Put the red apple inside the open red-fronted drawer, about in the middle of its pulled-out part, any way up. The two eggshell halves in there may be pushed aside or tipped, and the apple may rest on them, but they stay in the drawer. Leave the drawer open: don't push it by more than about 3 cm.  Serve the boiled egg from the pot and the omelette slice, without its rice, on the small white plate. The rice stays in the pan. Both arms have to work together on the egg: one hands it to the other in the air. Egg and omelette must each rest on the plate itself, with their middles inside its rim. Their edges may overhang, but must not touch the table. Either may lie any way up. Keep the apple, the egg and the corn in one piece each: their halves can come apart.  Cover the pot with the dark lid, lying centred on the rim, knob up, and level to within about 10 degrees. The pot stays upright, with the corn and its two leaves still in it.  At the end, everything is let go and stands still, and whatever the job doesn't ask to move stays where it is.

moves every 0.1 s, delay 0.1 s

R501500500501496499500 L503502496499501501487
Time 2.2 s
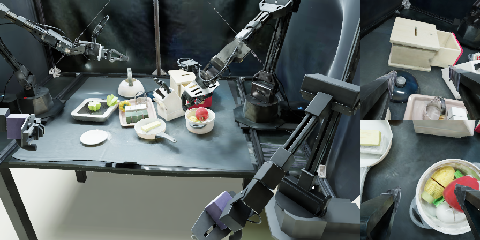C531 R509625481459584535568503574060 L443600541594524524530476408059

R501500500501492498500 L506503492498502503487
R502499501502486496500 L512505486496504505492
R502497502502482496500 L518503481494506506500
R502496503502481496500 L521501478494506506500
R503497503502480496500 L520502477495506507500
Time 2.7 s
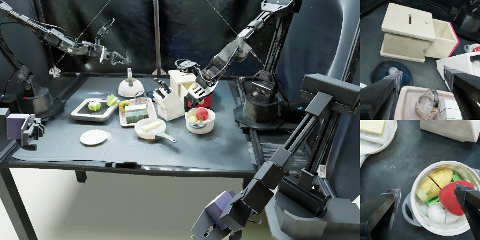C531 R510626481457586529549495587060 L446605536592535518529472409047

R503497503502480495500 L520502476495506507500
R503497502502480495500 L519502476495506507500
R503497502502480495500 L518501475496506508500
R503497502501480495500 L517502475497505508500
R502497502501480496500 L516501474497505508500
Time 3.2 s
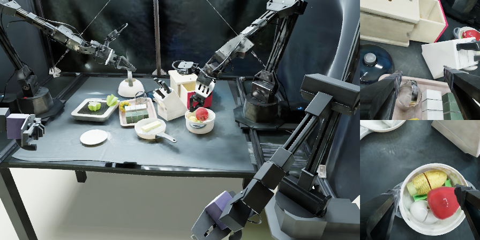C531 R512625482458588519516487598060 L453609526587549508527468409047

R502497502501481496500 L516502474497504509500
R502497501501481495500 L515501474497503509500
R502497502501481495500 L514500473497503509500
R502497501501480495500 L513500473498503509500
R502497500501480496500 L512501472498502509500
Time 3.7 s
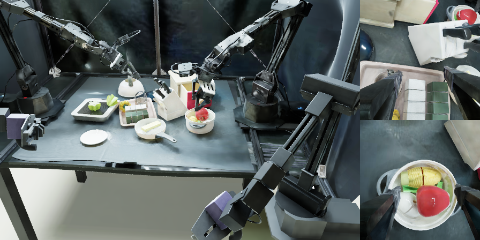C531 R514625483461592510482482597060 L458614516577563501529467410047

R502497500501481496500 L511500472499501509500
R502497500501481495500 L510499472500501509500
R502496501501481495500 L509498472501501509500
R501494501501481496500 L508498473501500509500
R500493500501481496500 L507497473502499509500
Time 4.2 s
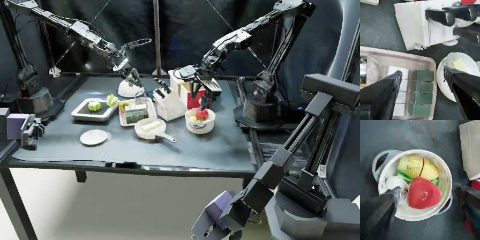C531 R517625485468595503449480584060 L460618504565576501535471411047

R499493499500481496500 L506496473502498509500
R499493499500481496500 L504495473503498508500
R498492499501481496500 L503494473504497508500
R499494500501481496500 L504492473505496507500
R499495499501481495500 L503493473505496506500
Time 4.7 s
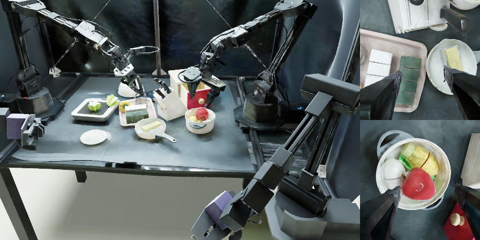C531 R518624486476597498423482561060 L461620494551586508545482412047

R498494500501481496500 L505493474506495504500
R499494500501481495500 L507494475507494503500
R499494500501480495500 L509495475507493503500
R499494500501481495500 L510496476507493503500
R499494500501481496500 L511498478507493502500
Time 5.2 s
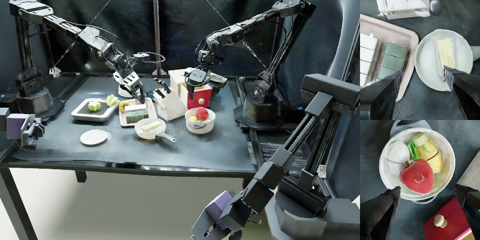C531 R520624487486599497406488532060 L463623483540589521555495417047

R500495500502480496500 L511498481507493502500
R499495500502480495500 L514502483505495501500
R499495500501482495500 L516505486503497500500
R498495499500488497500 L514501491502498498500
R498495499500491498500 L513499494501499497500
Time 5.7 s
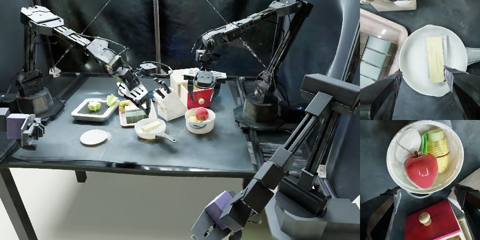C531 R521623488495600498400495503060 L467630477533589531561504421047

R498495499500492499500 L512498496500500496500
R498496499500492498500 L511497496499500496500
R498496499500493499500 L511495497499500496500
R497496499500494499500 L510494498500500497500
R497496498499495500500 L509492499500500497500
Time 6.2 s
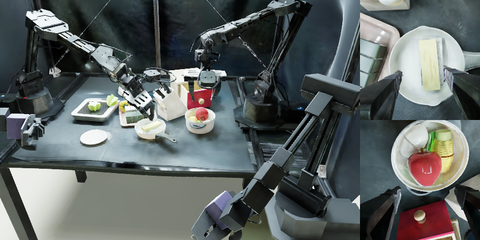C531 R522623489499600500400499491060 L470634476533589531561504421047

R496497498 L508489499500500497500
R496496498499498500500 L508489500499500496500
R497496498499497500500 L509489500499500496500
R497496498500496500500 L509490501499500496500
R496496498500497500500 L508491502500500497500
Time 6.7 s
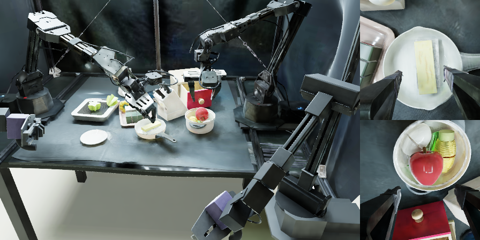C531 R522623489500600500401500486060 L471636475534589530561504421047

R497497498 L508488502500499497500
R497497497 L507486502500499497500
R496496497 L506486502500500496500
R496497496 L505485502500500496500
R498497497 L505486503500499497500
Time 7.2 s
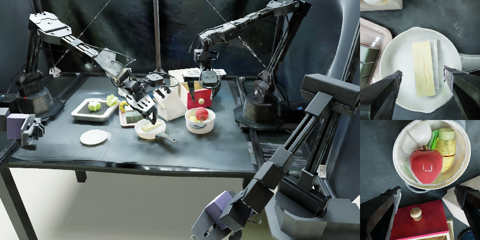C531 R522622489500600501401500485060 L472637475534589531560504420047

R499499498 L504486502
R499499499 L504487502499499497500
L503490501
L502494500
L500498500
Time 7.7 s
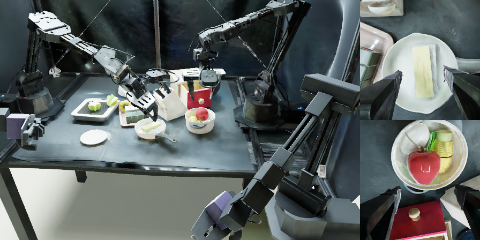C531 R521622489500600500401500484060 L473634475536588531561503421047

hold
hold
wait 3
R500507499 L499505500500499500500
R501515499500499500500 L499510499500498501500
R502523500500498500500 L498516500500497501500
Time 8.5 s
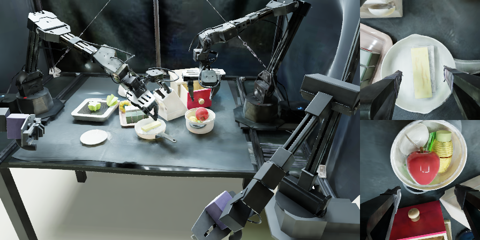C531 R521623488499600500401499484060 L473633475537588531562501422047

R505527501 L498520500501497502500
R504526501500498499500 L498523500501498502500
R504517501 L496520499502499503500
R504515501 L497518499
R505515501 L496518500502500503500
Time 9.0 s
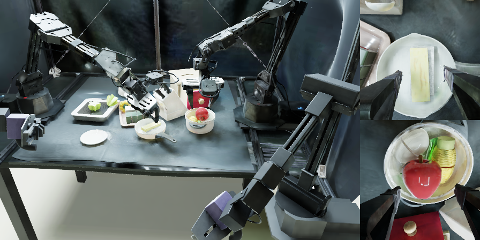C531 R521631488499600500402498482060 L474637475536588531565500424047

R505515502 L496517500
R504513502 L496516499
R504511501 L496516500
R505511501 L496516499
R505511502 L495516500
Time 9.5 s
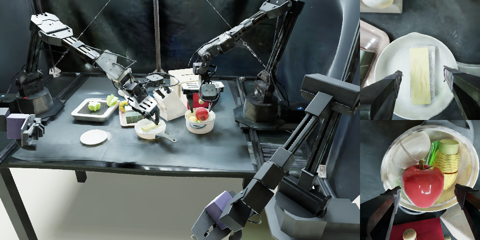C531 R520635488498600499402498481060 L474638475536588532565500424047

R505510502 L495516500
R505510502 L495515500
R505508502 L495514499
R505506502 L496513500
R505504502 L496512500
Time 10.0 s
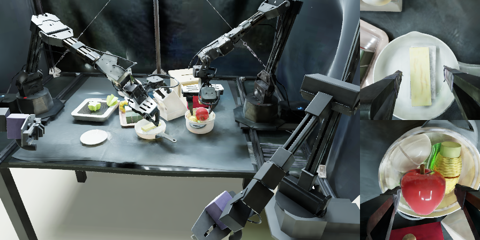C531 R520637488498600499402498481060 L474640475536588532565501424047

R505503502 L496509499
R504503501 L497505499
R502502501 L499502500
L500502499
L500501499
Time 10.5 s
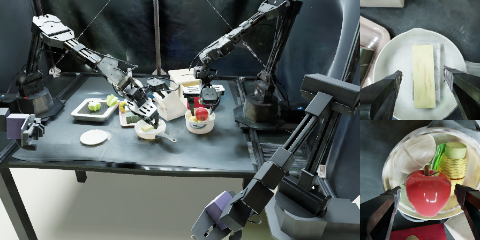C531 R522638488500600500402499481060 L473643476534588533565503424047

hold
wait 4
R501500500500500500495 L500500499500500499495
R500499500500500500495 L500499499500500499495
R500499500500500500492 L500500500500500500492
R499499500500500500492 L499499501500500500492
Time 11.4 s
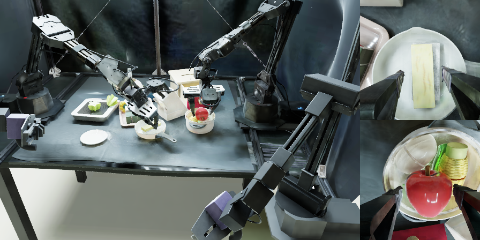C531 R522638488500600500402500481054 L473643475535588533565503424040

R499499500500500500492 L500499500499500500492
R499499500500500500492 L500500500500500500492
R499499500500500500495 L500498500500500500492
R499499500500500500495 L500499500500500500492
R499499500500500500506 L501499501500500500492
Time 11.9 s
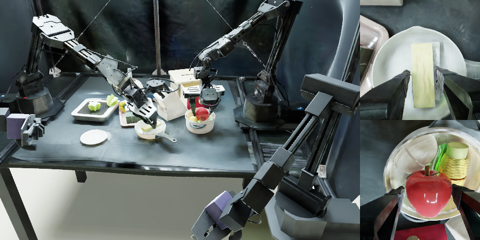C531 R522638488500600500402500481052 L473643475535588533565503424026

L501498500499500500492
L500500500500500500492
L500499501500500500495
L500499501500500500506
L500499501
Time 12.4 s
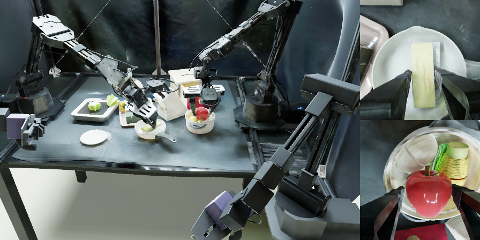C531 R522638488500600500402500481052 L473643475535588533565503424025

hold
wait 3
R500490500 L500495500
R500480500 L501490500
R499463502 L498472499
R499451504 L497454497
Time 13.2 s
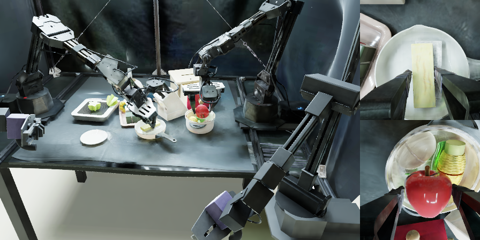C531 R522632489501600500402501481052 L472641476533588533565505424025

R499456513499499501500 L484462492
R499467521499498501500 L472480488
R499474526500498500500 L462496484
R499483518 L472502487
R499490521500498500500 L472503489
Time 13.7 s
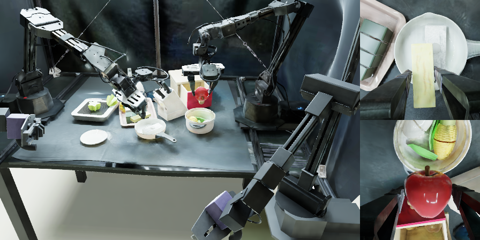C531 R521618497501600500402501480052 L461632472534588532565503424025

R498495527500496501500 L468505491
R497495534500496501500 L462506489
R497497525 L471504489
R497498525500498500500 L471504489
R497500527500497500500 L467506491
